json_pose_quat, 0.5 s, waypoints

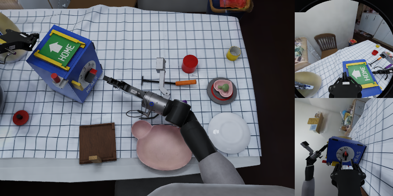R 475 197 117, 46 89 -5, 16 -14 -98, 35. L 562 403 253, 67 -41 -62, -52 -86 0, 0. Camera 116 73 856, 37 -1 -93, -1 -100 0
{"right": {"position": [0.475, 0.197, 0.117], "rotation": [0.648, -0.719, 0.098, -0.233], "gripper": 0.035}, "left": {"position": [0.562, 0.403, 0.253], "rotation": [0.119, 0.866, -0.241, 0.421], "gripper": 0.000}}

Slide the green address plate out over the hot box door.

{"right": {"position": [0.475, 0.220, 0.115], "rotation": [0.654, -0.718, 0.102, -0.217], "gripper": 0.034}, "left": {"rotation": [0.119, 0.866, -0.241, 0.422]}}
